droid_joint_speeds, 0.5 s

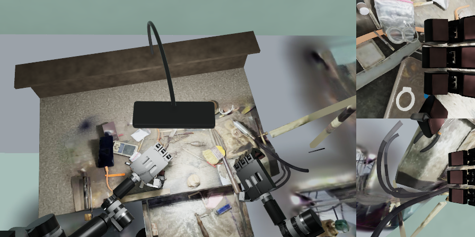R joints 94 -71 -114 -83 -18 -6 -3, 429 -291 79, 30 52 -80, 93 -36 11, 63, tips -26 91 162, -21 154 180, -26 178 157, -24 197 129. L joints 58 88 158 37 150 -36 7, 477 106 23, -11 -85 -52, -99 3 15, 5, tips -17 -101 153, -32 -101 124, -39 -121 101, -37 -138 75. Camera 42 24 1452, 43 1 -90, 1 -100 -1

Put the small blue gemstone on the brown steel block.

[0.00, 0.00, 0.00, 0.00, 0.00, 0.00, 0.00, 0.47, 0.000, 0.000, 0.000, 0.000, 0.000, 0.000, 0.000, 0.000, 0.000, 0.000, 0.000, 0.000, 0.00, 0.01, 0.00, 0.00, 0.00, 0.00, 0.00, 0.87, -0.002, 0.001, 0.002, 0.004, -0.017, 0.014, 0.002, -0.024, 0.019, -0.002, -0.027, 0.021]
